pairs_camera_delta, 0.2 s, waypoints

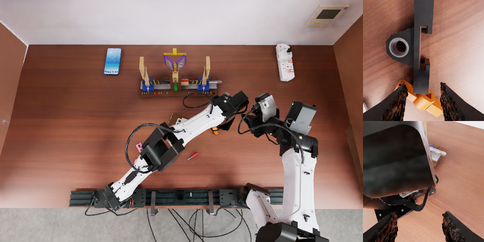R 245 -26 738, -44 -40 81, 85 -47 23, 40. L 163 1 900, 10 15 98, 87 48 -16, 31. Camera 903, 0 -31 -95

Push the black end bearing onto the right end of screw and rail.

R: position x=+0 y=+0 z=+0 rotation rx=+0.0 ry=-0.1 rz=+0.0 grip=-1 | L: position x=-4 y=+0 z=+7 rotation rx=-0.2 ry=-0.3 rz=+0.1 grip=-1
